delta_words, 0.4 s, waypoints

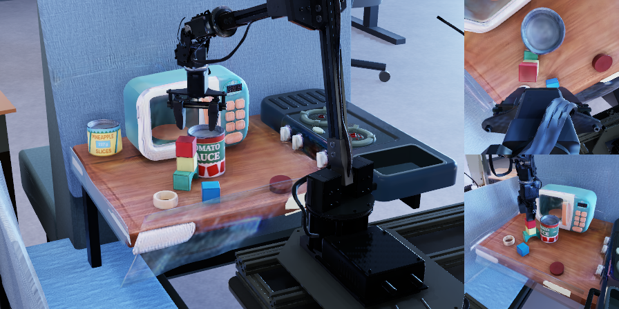R -60 507 1290, 0 100 -1, 99 0 -13, 47. Camera 638, 0 40 91, 100 0 0

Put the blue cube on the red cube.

R right 21 down 33 near 34 ccw 4 tipleft 1 open 1
